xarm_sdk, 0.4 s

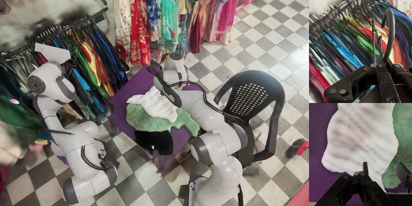R 482 33 250, -9 10 -99, -99 11 10, 49. L 349 546 542, 76 33 -56, 22 -94 -26, 7. Camera -97 -93 1292, 41 14 -90, 32 -95 0
right.set_servo_cartesian([482.2, 32.8, 249.9, 174.4, 5.3, -97.1])
right.set_gripper_position(479)
left.set_servo_cartesian([349.0, 545.5, 542.2, -155.0, -52.0, -7.3])
left.set_gripper_position(67)

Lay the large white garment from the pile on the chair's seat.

right.set_servo_cartesian([493.9, 88.6, 208.7, 179.7, -0.3, -100.0])
right.set_gripper_position(482)
left.set_servo_cartesian([254.3, 656.6, 546.6, -170.4, -54.6, 31.4])
left.set_gripper_position(0)
